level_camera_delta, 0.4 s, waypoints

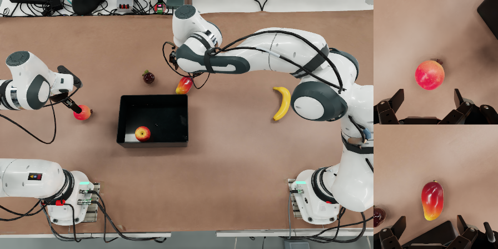R -14 892 580, 0 100 0, 87 1 -48, 89. L -522 915 421, 0 100 0, 78 0 -63, 89. Camera 1040, -1 94 34, 100 1 0

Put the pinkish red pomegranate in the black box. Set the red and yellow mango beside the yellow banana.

R496506498499499499501 L496498508500502501501
